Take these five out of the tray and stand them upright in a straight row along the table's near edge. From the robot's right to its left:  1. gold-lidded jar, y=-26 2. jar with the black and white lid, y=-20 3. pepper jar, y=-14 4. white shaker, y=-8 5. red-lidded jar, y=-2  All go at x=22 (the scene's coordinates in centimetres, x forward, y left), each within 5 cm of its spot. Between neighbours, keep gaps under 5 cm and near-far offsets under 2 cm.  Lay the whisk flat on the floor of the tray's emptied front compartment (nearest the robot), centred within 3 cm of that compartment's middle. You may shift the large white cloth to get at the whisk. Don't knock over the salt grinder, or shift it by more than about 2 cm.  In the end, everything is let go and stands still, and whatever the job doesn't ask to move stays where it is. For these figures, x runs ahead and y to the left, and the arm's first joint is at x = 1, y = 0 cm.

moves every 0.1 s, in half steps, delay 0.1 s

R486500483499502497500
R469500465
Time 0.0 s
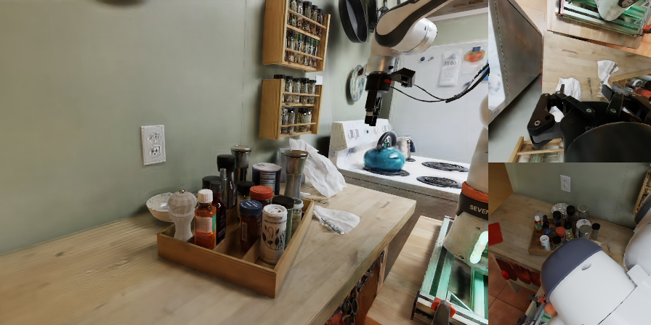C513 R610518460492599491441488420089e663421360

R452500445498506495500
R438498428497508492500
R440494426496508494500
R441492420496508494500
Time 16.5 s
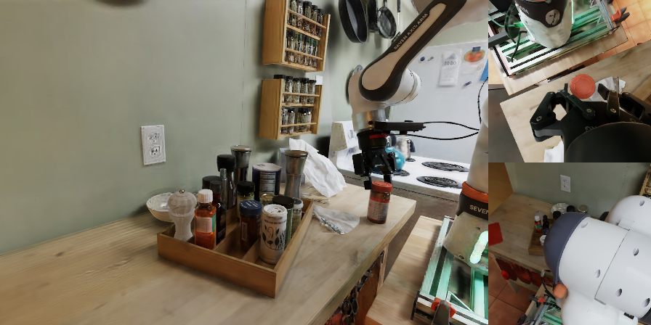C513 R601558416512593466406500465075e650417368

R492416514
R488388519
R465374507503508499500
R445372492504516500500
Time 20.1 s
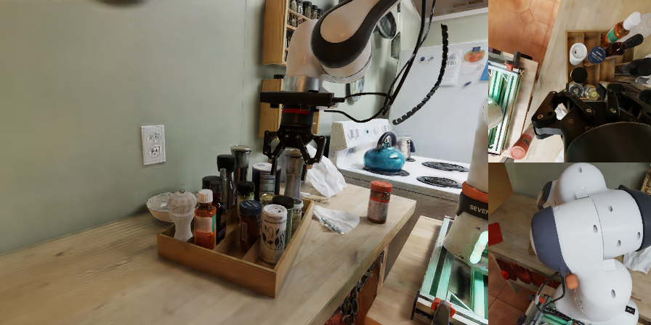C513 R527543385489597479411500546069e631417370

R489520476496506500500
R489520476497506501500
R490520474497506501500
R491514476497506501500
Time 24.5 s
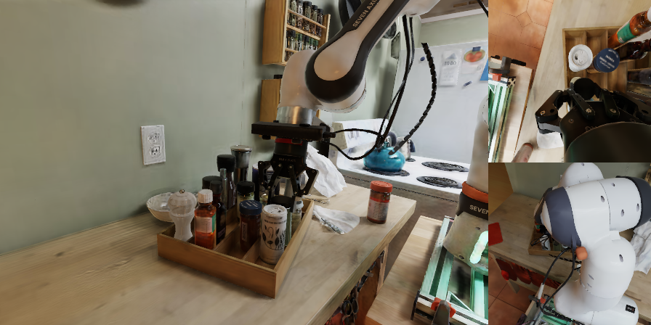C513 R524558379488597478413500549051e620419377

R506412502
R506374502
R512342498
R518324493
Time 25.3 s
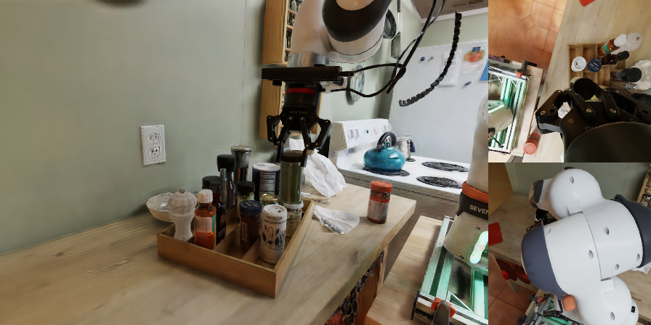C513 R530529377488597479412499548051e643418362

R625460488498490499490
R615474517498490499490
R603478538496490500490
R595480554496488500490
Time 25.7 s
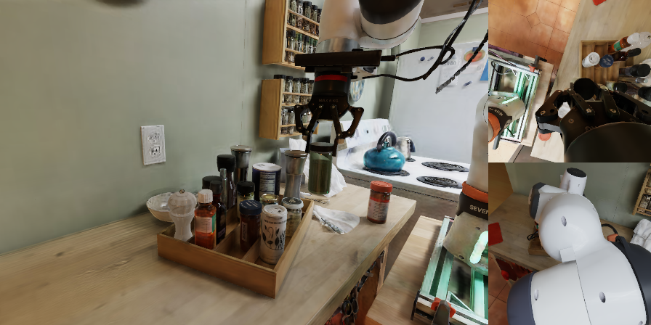C513 R547525379489597479411499545051e659421354

R569482543496490500490
R560484554498490499490
R556486563499490497490
R560486578499490497490
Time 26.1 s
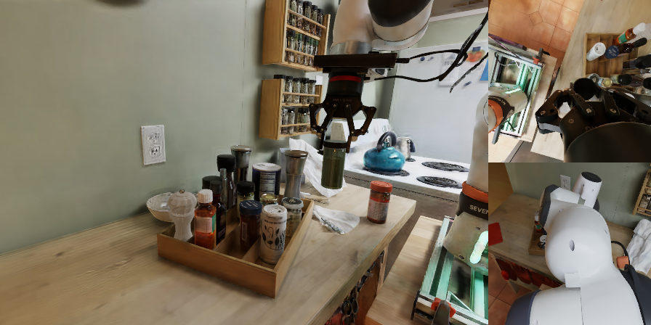C513 R554525386488597479410498543051e664423352

R549486563497490497490
R550488565497490497490
R554490567497490497490
R561492576497490497490
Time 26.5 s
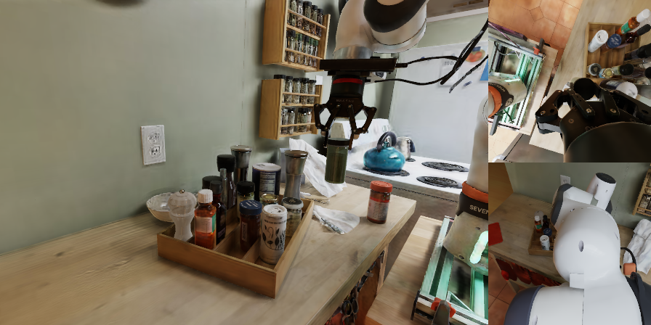C513 R559525396488597479409498541051e665423351

R551490559497490497490
R553492560497490497490
R556496561497490497490
R565498571495488496490
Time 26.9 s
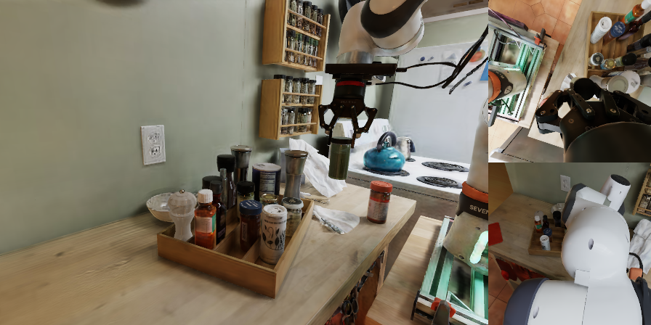C513 R566526407489597479408497538051e664423351

R554498556495490496490
R557500559495490496490
R558504562495490496490
R568508570496490494490
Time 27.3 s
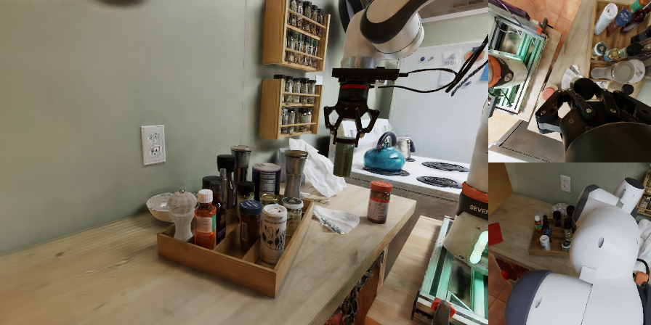C513 R572527415489597479407497536051e663423352

R555504554493490495490
R559506556493490495490
R562508559493490495490
R570510569495490496490
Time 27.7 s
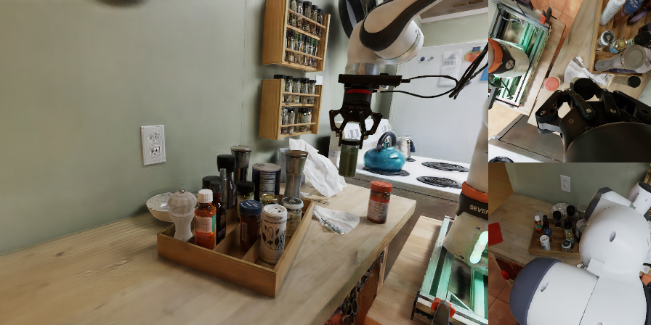C513 R580529423490597478406498534051e661422353

R556504557495492496490
R556506561495492496490
R556506568497490497490
R565510578497490497490
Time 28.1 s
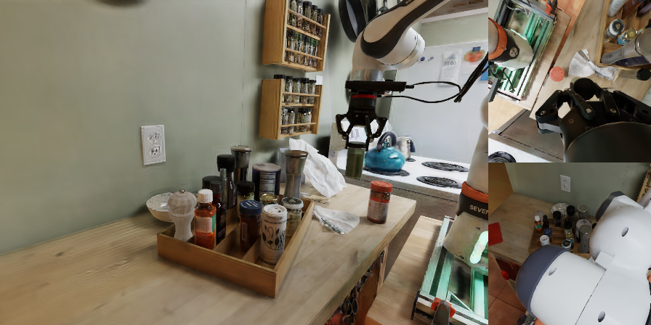C513 R588532430491597477405499532051e658421356

R551506568497492497490
R556510568497492497490
R561514570499490497490
R572518576499490497490
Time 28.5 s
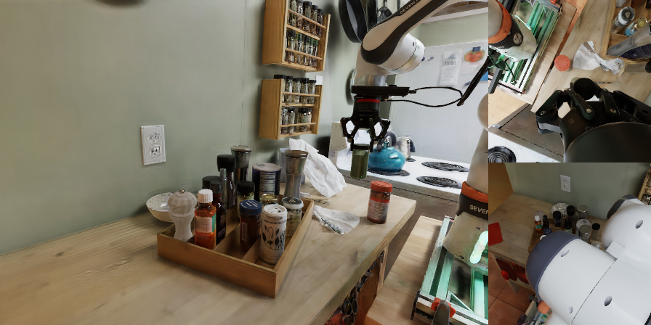C513 R596535437492597477405499530051e656419359

R560514563499492497490
R566520550497492497490
R572528540497490497490
R585536534499490497490
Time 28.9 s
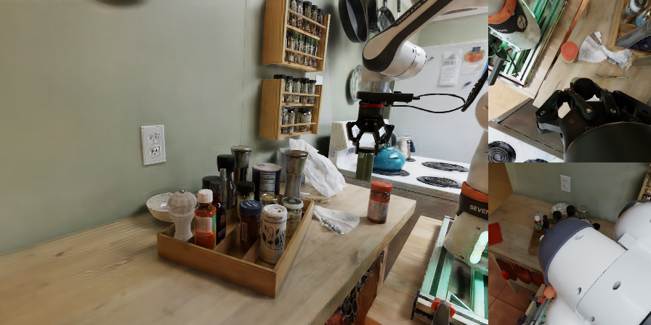C513 R605539444493597476404499527051e653418363

R569528527498492499490
R570534504
R570540484
R575546471
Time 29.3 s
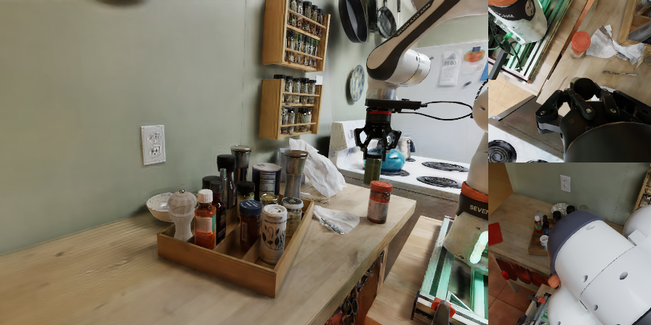C513 R613544445493597475403500526051e653418365

R563536475
R551536478
R539534484
R534534486
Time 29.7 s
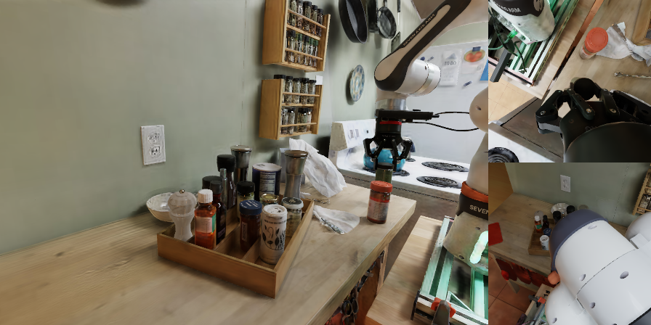C513 R619551441494597475403500526051e653418365

R533532488
R532526492
R529524497
R525520502
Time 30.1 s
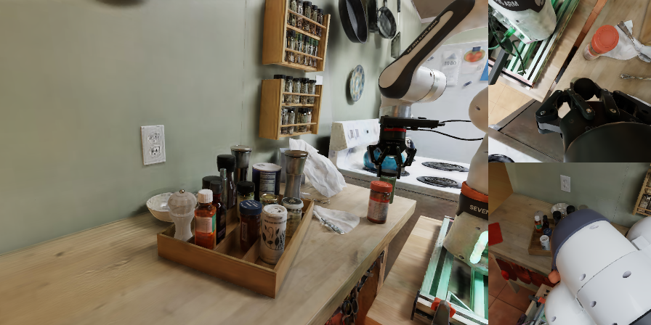C513 R621556438493597476403499526051e653418365

R524520506
R521520507
R521520507
R519518506
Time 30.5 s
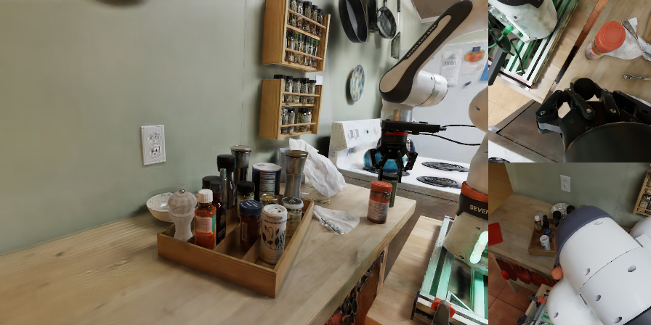C513 R622559438493597476403499526051e652417367

R517512507
R517506507
R515502506
R512500507
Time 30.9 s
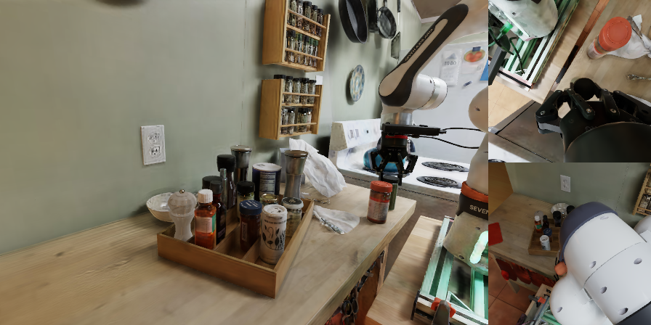C513 R623561438494597476403500526051e651417369

R512498507
R512498507
R512498507
R512498507
R512498507
R512498507
R510498507
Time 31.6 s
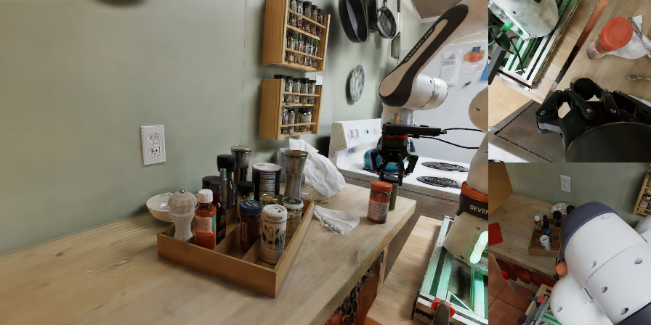C513 R623561438493597476403499525051e651417369

R508498506
R507498505
R505498504
hold
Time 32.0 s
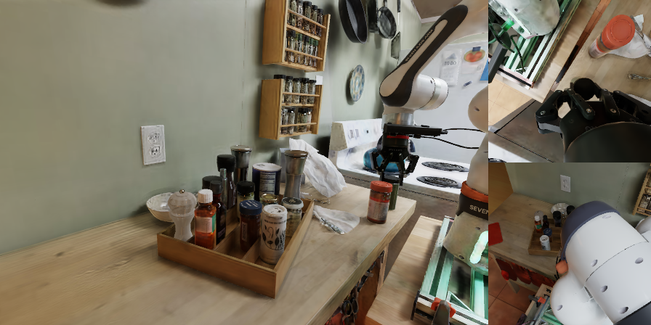C513 R624561439493597476403499524051e651417370

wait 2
R500498496
R500498496
R500498496
R500498496
R500498496
R500498496
R500498496
R500498496
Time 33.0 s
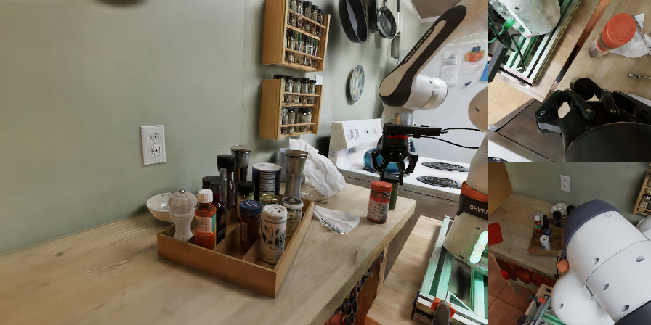C513 R624561439494597476403500524051e650417370

R499498497500500500517
R498498499500500500517
R498496499500500500517
R498496499500500500512
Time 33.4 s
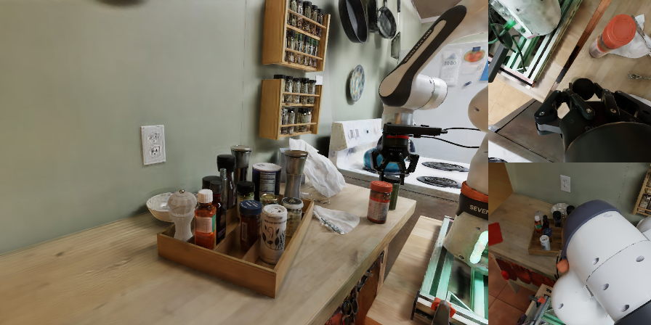C513 R624561439494597475403500524065e651417370

R500472504
R501450509
R498412514
R495384517
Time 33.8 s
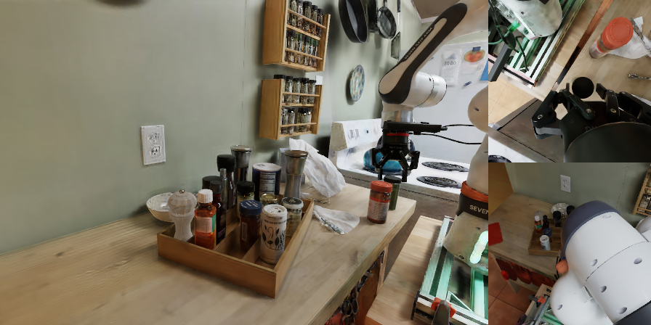C513 R625556440495596473403501523068e652417367

R465372496504496502500
R439372476504488502500
R417406456502484501500
R404440444502482501500
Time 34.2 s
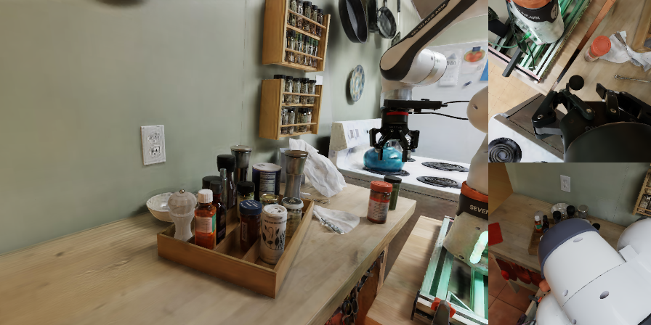C513 R621539440497596473401501517068e656420358

R399468437499482502500
R422486449498488504500
R424494448497490503500
R421494445496488505500
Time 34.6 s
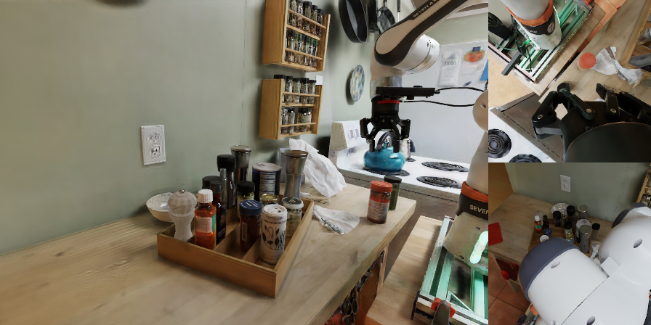C513 R610534433500596472400502507068e659421353

R411492438494486504500
R426492449497490503500
R424490448497490501500
R421488446497488503500
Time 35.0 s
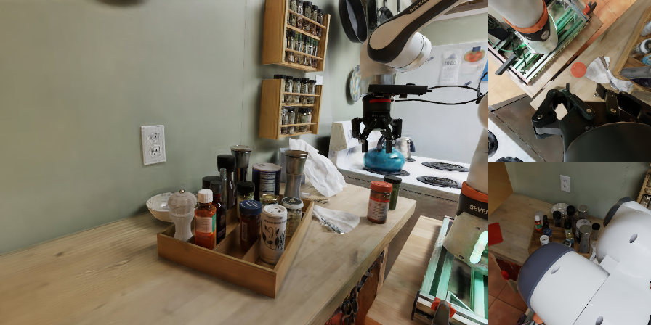C513 R600534426502596470400501498068e660421355

R410486440495486502500
R427488451497490503500
R425490451496490500500
R422492449494488499500
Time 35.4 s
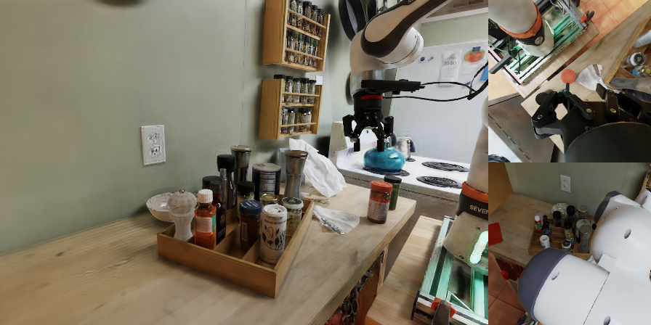C513 R591531420504595470401500490068e660421356

R410494442494486499500
R424496454494490499500
R421500451494490499500
R419500450492488499500
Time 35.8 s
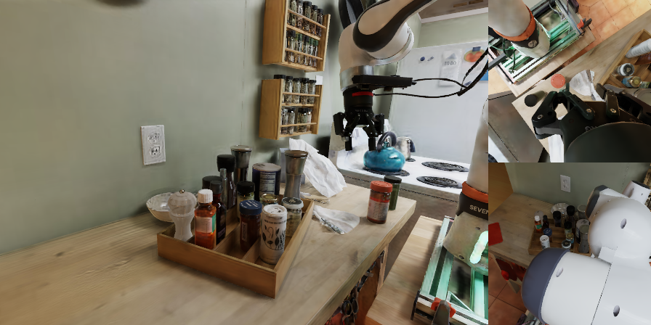C513 R580530413506595469402500480068e658420360

R409500444492486499500
R425502452494490498500
R421504451493490497500
R416504447493488497500
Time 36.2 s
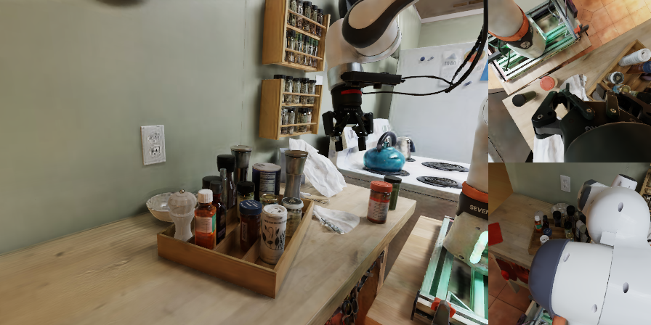C513 R572529407509594468404500473068e654418364

R408504441492486499500
R423506452494490498500
R420508448494490498500
R416510447494490498500
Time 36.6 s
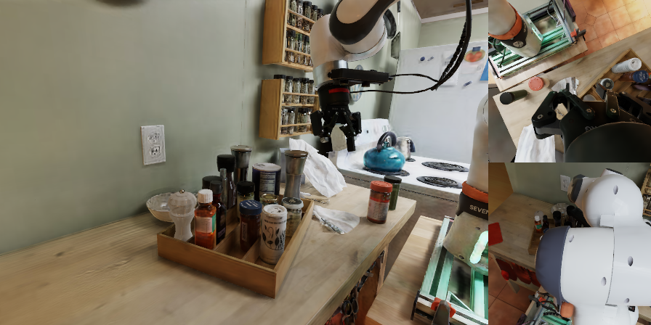C513 R561529400513594468407501463068e647417368

R406512440496486500500
R421512451496490500500
R417514449496490500500
R414518448497490501500
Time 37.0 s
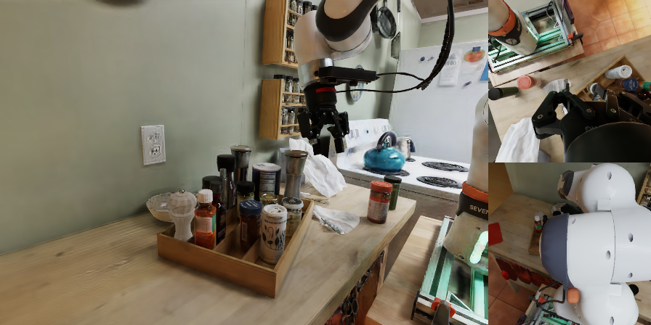C513 R552530394517593468411501455068e640416372

R403518441497488501500
R417518449497492501500
R414522448499492502500
R409526448499490502500
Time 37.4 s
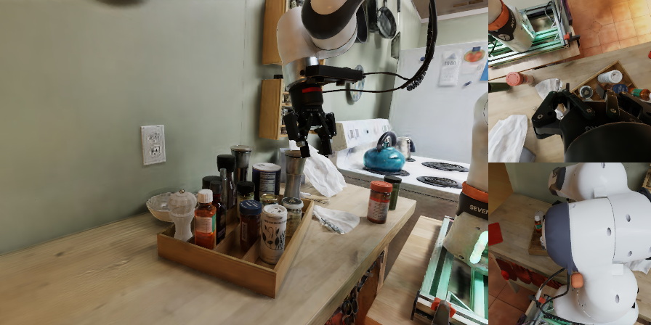C513 R544530388520593469414501449068e633417375

R401528442499488502500
R417526451499490502500
R414528452501490503500
R411532453502488501500
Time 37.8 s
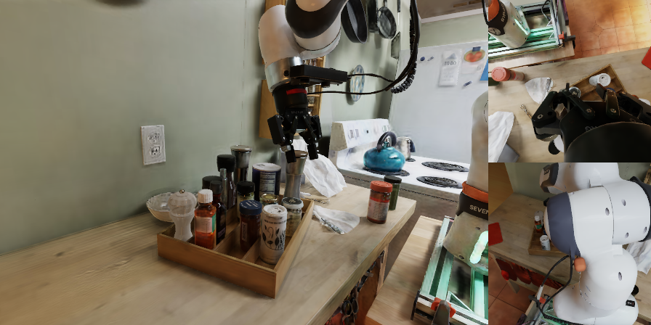C513 R534532382522592469418500442068e624418378

R405532448504486502500
R419530455502490501500
R426538453501490503500
R436544457501492503500
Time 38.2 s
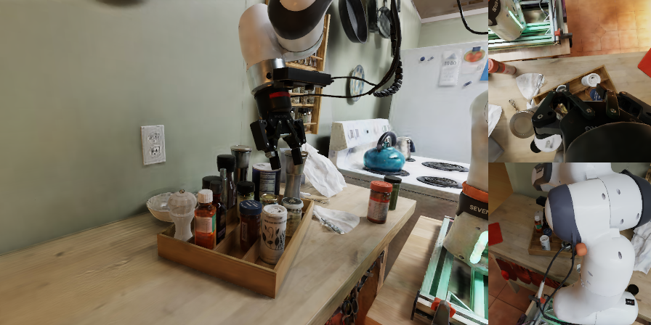C513 R524535376525592471424501435068e614421381

R444546458501492503500
R447544460501494503500
R453540462503496503500
R462530471
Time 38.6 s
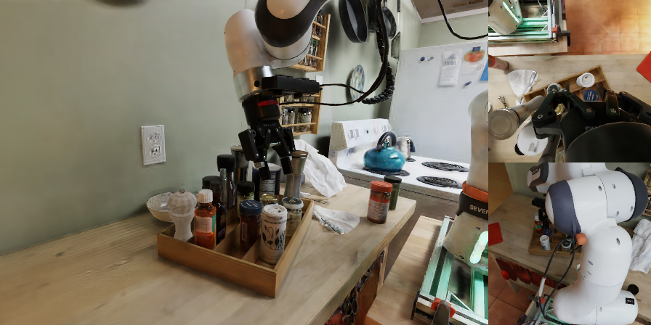C513 R520539372527592472427501432068e609423382

R470528474
R477526477
R482528477
R483530478
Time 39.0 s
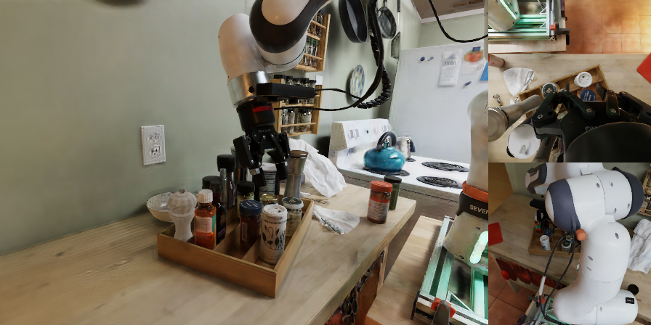C513 R518542371527592473428501431068e606424383

R484532476
R486534477
R488528477
R489524480
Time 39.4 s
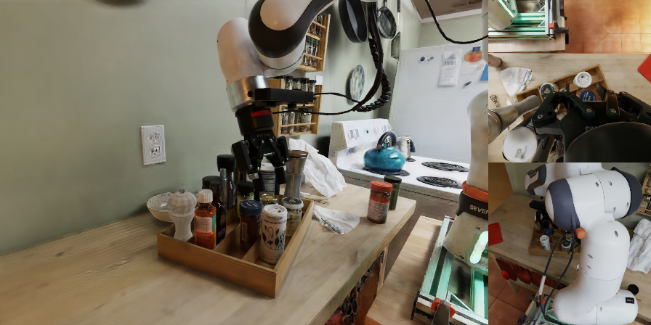C513 R517544370527592473428501431068e605425383

R490518483
R490516483503504503500
R490514483503504503500
R490514483503504503500
R490514483503504503500
R490514483503504503500
R490514483503504503500
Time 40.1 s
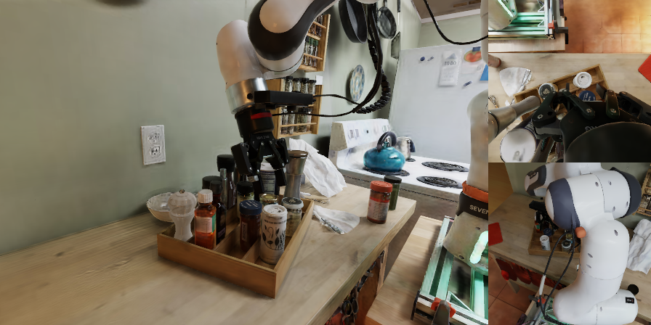C513 R517544370527592473428501431068e604425383

R491514485
R496512489
R500508496
R502504501
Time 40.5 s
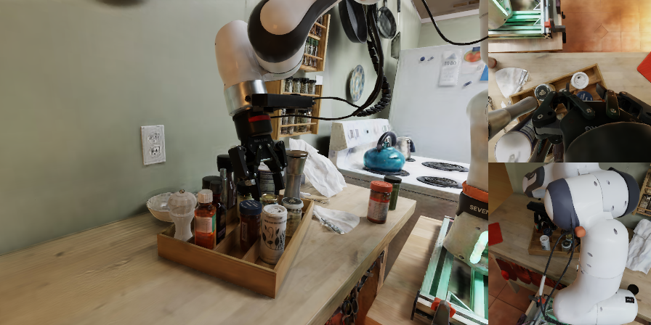C513 R516546367526593473427501432068e603425383

R503502503
hold
R503502503
R504500502
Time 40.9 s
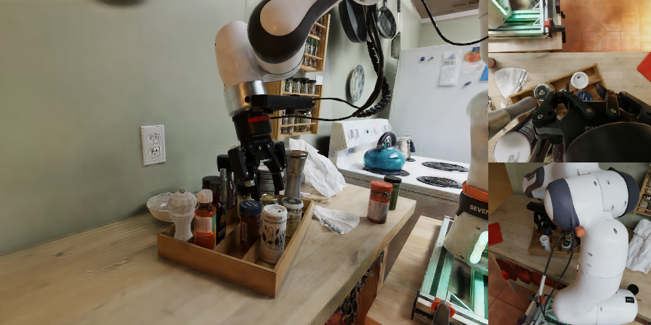C513 R516546368526593473427500432068e603425383

R504500502
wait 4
R504498502
R504498502
R502498501
R506512496
R510528491
R515546485
